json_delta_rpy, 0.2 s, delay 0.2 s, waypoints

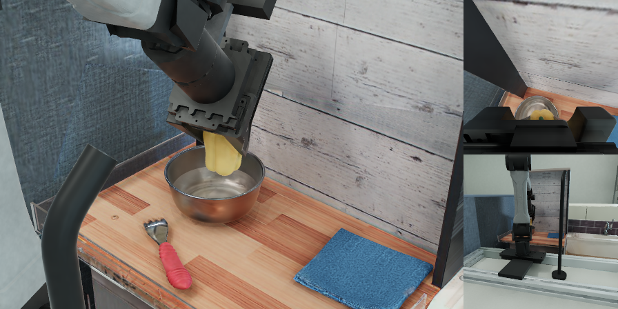R 360 102 87, 68 17 -72, 24 -97 0, 40. Camera -150 -364 487, 64 57 -51, 67 -75 0

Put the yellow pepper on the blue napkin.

{"arm": {"position": {"x": 8.1, "y": 1.3, "z": 21.2}, "rotation": {"roll": 0.8, "pitch": -2.9, "yaw": 0.9}, "grip": 0.40}}
